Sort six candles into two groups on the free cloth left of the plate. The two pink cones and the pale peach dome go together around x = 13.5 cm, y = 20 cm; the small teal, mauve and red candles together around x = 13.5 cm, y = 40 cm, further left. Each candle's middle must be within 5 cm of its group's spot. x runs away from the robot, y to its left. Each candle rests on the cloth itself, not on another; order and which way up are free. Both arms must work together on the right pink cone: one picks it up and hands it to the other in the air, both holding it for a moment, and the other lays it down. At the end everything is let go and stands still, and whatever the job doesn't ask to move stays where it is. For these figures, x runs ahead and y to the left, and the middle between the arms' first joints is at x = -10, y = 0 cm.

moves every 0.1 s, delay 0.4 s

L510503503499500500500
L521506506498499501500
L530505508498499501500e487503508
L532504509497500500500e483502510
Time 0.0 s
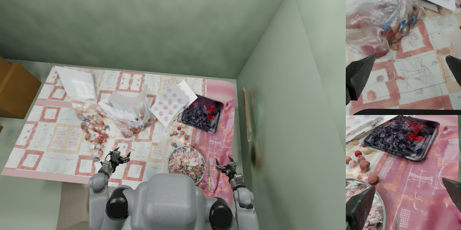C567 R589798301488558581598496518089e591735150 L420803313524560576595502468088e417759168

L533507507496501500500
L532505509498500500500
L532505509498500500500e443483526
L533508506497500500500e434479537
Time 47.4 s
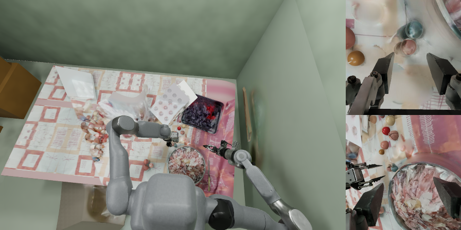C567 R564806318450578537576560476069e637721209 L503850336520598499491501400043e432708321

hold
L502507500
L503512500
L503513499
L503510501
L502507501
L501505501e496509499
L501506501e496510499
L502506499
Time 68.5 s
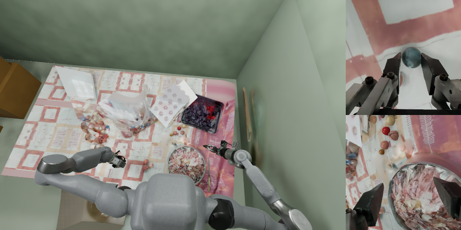C567 R564806318450578537576560476069e637721209 L407854293519598492456501410025e365702264

L501503500
L501501500500501500519
L500500501500501500519
L501500501500500500516
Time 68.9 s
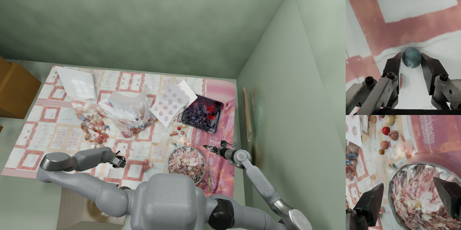C567 R564806318450578537576560476069e637721209 L406857293519598492456501410025e365702267

L501500501500500500506
hold
hold
hold
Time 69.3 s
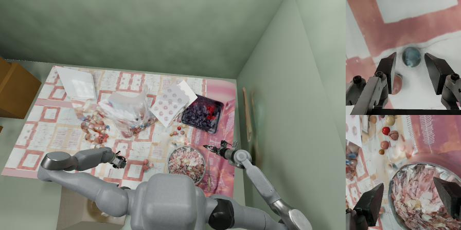C567 R564806318450578537576560476069e637721209 L407857292519598492455501411040e366703268

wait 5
L497487501
L495474502
L512465514500497498500
L529462524500496497500
L537462530501497497500e500494499
L540465530501497498500e503494508
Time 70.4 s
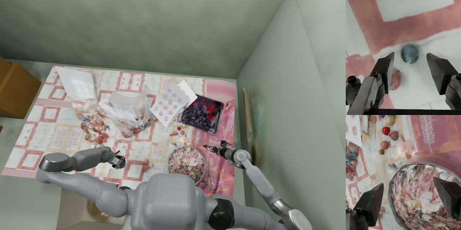C567 R564806318450578537576560476069e637721209 L405854292518598491455500411043e365701265

L537471527501497498500
L531477521500498498500
L525484515
L523487515500499499500
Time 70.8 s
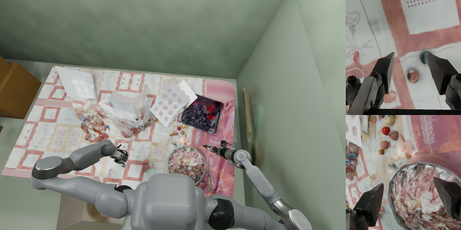C567 R564806318450578537576560476069e637721209 L414842299521597491460500408043e364698260

L523490515500498498508e507499515
L523492516500498499508
L522495517499498499505
L523497518
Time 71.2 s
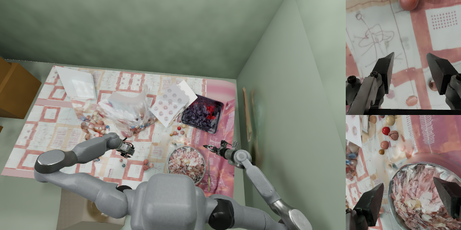C567 R564806318450578537576560476069e637721209 L427832310524597492464502407043e367695267

L522500518500498499500
L523501517e511506519
L522504517500498500500e512509519
L523506517500497499500
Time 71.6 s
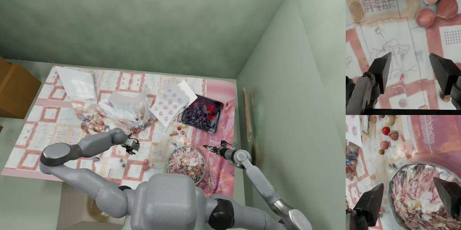C567 R564806318450578537576560476069e637721209 L437828316527596492467501406050e371693275

L523507517
L521507517500498499500
L522506518
L521507518499498499500
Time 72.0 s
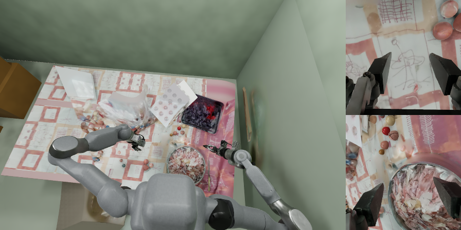C567 R564806318450578537576560476069e637721209 L446828323528596493470501405050e376695284

L523506518499498499500
L522507518500497499500
L522507518e513514513
L521507517500498500500e513516513
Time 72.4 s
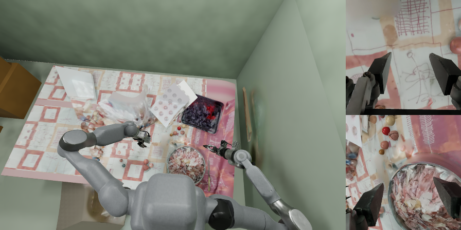C567 R564806318450578537576560476069e637721209 L457831331530595493473502404050e383698294

L523506518500498499500
L523506518500498499500
L522507518500498499500
L522507518500497499500
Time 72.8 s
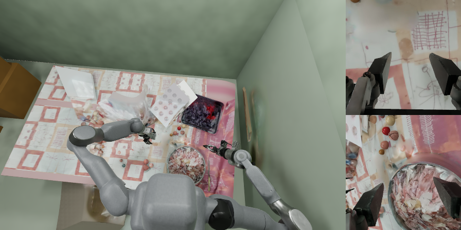C567 R564806318450578537576560476069e637721209 L467834338532595494476502403050e390702301

L522506519
L522506519500498499500
L522506518500498499500e516517509
L521507517499497499500e515518508
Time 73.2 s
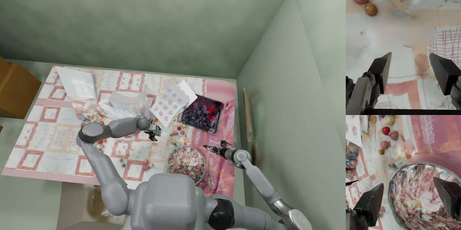C567 R564806318450578537576560476069e637721209 L477836345534594494479502402050e397707307

L522507517
L522507519500498499500
L522506519500497499500
L521506518
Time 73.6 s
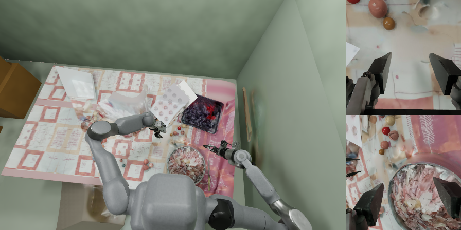C567 R564806318450578537576560476069e637721209 L486839352535593495482502402050e405712312

L521506518500498499500
L522507519500497499500e520517505
L521508518500497499500
L522507517500497499500
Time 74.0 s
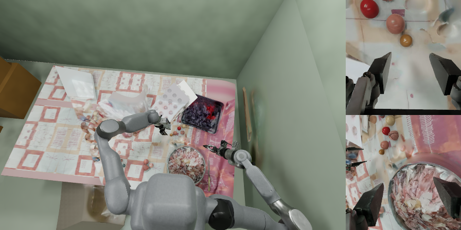C567 R564806318450578537576560476069e637721209 L495841358537593495485501401050e412717315

L512504511
L510504510
L510506510499499500500
L514505508499499499500e513514500
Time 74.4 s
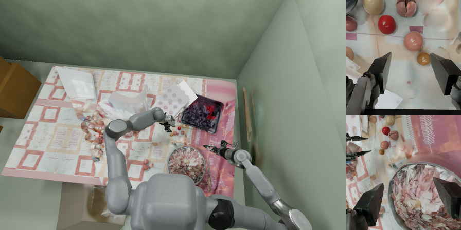C567 R564806318450578537576560476069e637721209 L505844366539592497488501401050e422723318

L507504507e505512499
L505504506
L505504504500499500500
L505504503
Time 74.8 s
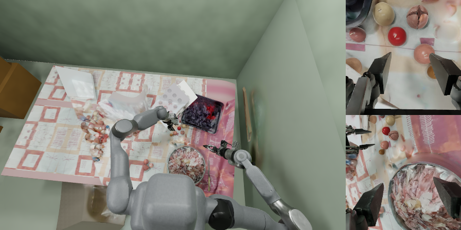C567 R564806318450578537576560476069e637721209 L511846370539592497489501401050e429727319

L504504503
L504503503
L504503503
L504503503500499500500e502509498
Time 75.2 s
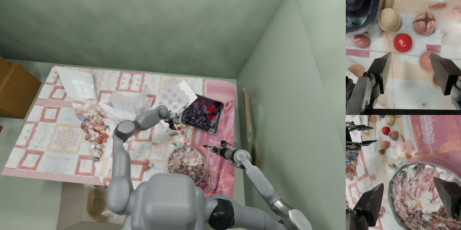C567 R564806318450578537576560476069e637721209 L514848372540592497491501400050e432730319

L503502502e500509498
hold
hold
L498500500
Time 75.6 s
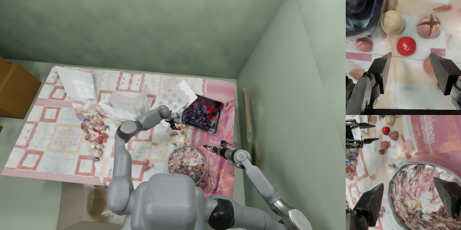C567 R564806318450578537576560476069e637721209 L516849373540592497491501400050e434732319

L498500500
hold
hold
L501508501
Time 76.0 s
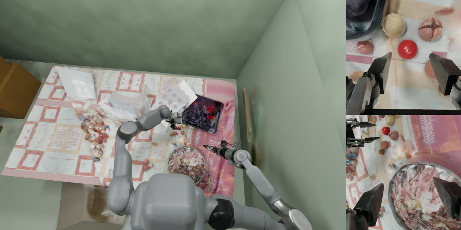C567 R564806318450578537576560476069e637721209 L517849373540592498492501400050e435734318

L502514501
L502512500
L502510500
L503509501
L504509499
L502508500e503511496
L501506500e501511496
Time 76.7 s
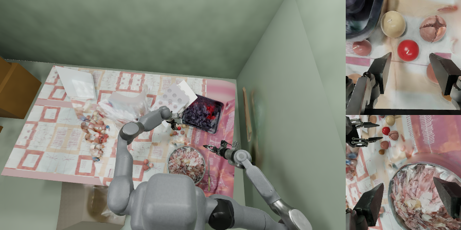C567 R564806318450578537576560476069e637721209 L517853374540592497492501400050e437737318

L503505499
L503505500
L503505500
L503504499
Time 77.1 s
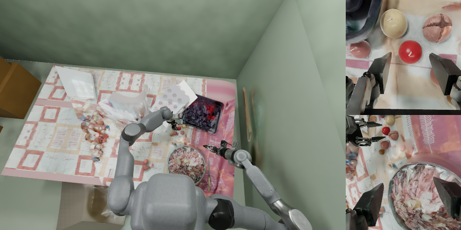C567 R564806318450578537576560476069e637721209 L518856374539592498491501400050e439739317

L501503500
hold
hold
hold
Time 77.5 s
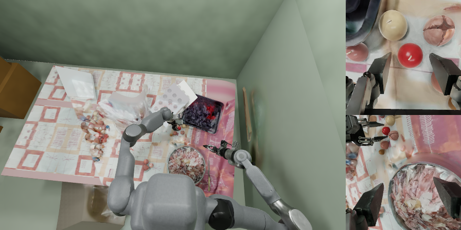C567 R564806318450578537576560476069e637721209 L519858374540592498492501400050e441742316

hold
hold
hold
hold
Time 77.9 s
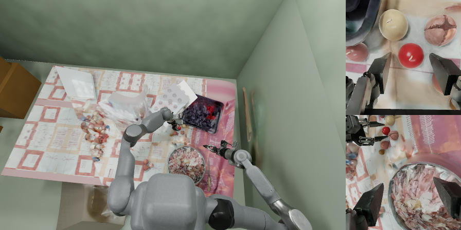C567 R564806318450578537576560476069e637721209 L519859374540592498492501400050e441742316

L500500499500500500460
L500500499500500500460
L500500500500500500461
L499500501500500500469
L499500501500500500469
L499500500500500500469
L500488500
